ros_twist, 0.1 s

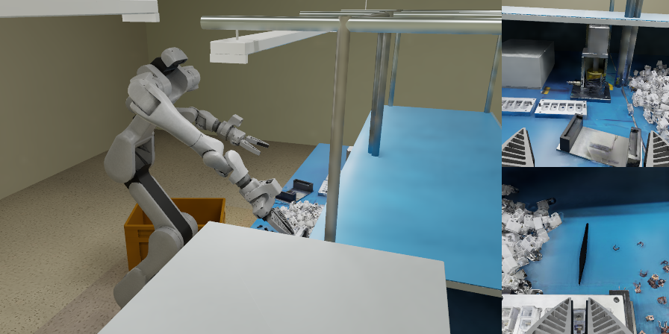R 630 -291 81, 65 11 -75, 0 -99 -14, 13. L 337 260 199, 93 0 -36, 1 -100 2, 119. Camera 993 -1658 848, -33 88 -34, 94 35 0

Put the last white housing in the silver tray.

right_twist: {linear: {x: 0.003, y: -0.007, z: 0.007}, angular: {x: 0.00, y: 0.01, z: -0.07}}
right_gripper: {position: 0.025}
left_twist: {linear: {x: 0.000, y: 0.000, z: 0.000}, angular: {x: 0.00, y: 0.00, z: 0.00}}
left_gripper: {position: 0.119}
